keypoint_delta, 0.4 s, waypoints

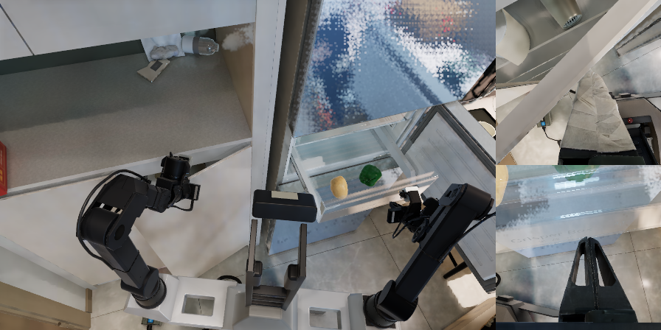R 509 948 476, -9 59 80, 99 0 11, 0. L -178 847 486, 15 80 59, 97 -2 -23, 0. Camera 1098, 1 83 56, 100 -1 0

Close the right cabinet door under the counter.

R500500500500500500500500500 L484506528481488523480488517
